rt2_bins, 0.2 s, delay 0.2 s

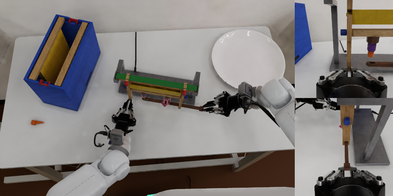R 512 -202 56, 14 63 -76, 98 -20 1, 16. L 555 86 48, 92 -19 -34, -20 -98 1, 10. Camera 108 26 1081, 40 -1 -91, -2 -100 0

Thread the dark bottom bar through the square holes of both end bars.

0 129 132 128 126 128 127 255 128 128 128 128 128 128 255
